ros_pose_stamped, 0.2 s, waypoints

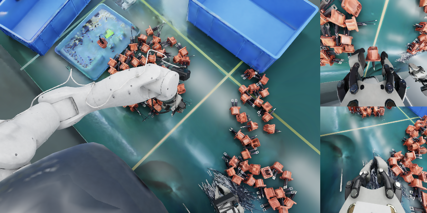R 335 -184 85, 35 82 -44, 93 -35 9, 2. L 440 126 112, 16 -23 -96, 27 -93 26, 41. Camera 198 -28 1040, 21 21 -96, 70 -71 0
right_pose: {position: {x: 0.3348, y: -0.1841, z: 0.0846}, orientation: {x: -0.685, y: -0.502, z: -0.454, w: 0.269}}
right_gripper: {position: 0.0021}
left_pose: {position: {x: 0.4403, y: 0.1256, z: 0.1123}, orientation: {x: 0.979, y: 0.146, z: 0.061, w: 0.124}}
left_gripper: {position: 0.0407}

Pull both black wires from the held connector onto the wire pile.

right_pose: {position: {x: 0.3390, y: -0.2110, z: 0.0750}, orientation: {x: -0.656, y: -0.534, z: -0.429, w: 0.316}}
right_gripper: {position: 0.0000}
left_pose: {position: {x: 0.4345, y: 0.1606, z: 0.1124}, orientation: {x: 0.982, y: 0.129, z: 0.063, w: 0.119}}
left_gripper: {position: 0.0000}
